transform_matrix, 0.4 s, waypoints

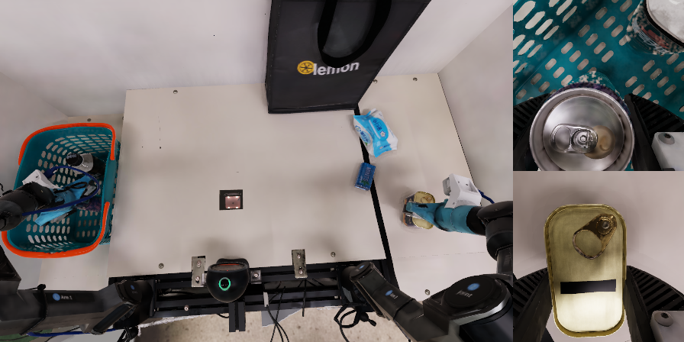R 159 -487 193, 18 -7 -98, -35 -94 0, 52. L 272 504 116, 19 20 -96, 72 -70 -1, 57. Camera 112 -32 852, 29 -2 -96, -6 -100 0
right matrix: 0.920 -0.348 0.180 0.159 -0.341 -0.937 -0.072 -0.487 0.194 0.005 -0.981 0.193; gripper: 0.052
left matrix: 0.673 0.715 0.188 0.272 0.686 -0.699 0.204 0.504 0.277 -0.009 -0.961 0.116; gripper: 0.057

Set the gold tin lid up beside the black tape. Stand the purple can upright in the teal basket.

right matrix: 0.915 -0.363 0.177 0.159 -0.358 -0.932 -0.060 -0.486 0.187 -0.008 -0.982 0.185; gripper: 0.078
left matrix: 0.670 0.720 0.180 0.267 0.692 -0.693 0.199 0.503 0.268 -0.009 -0.963 0.109; gripper: 0.086
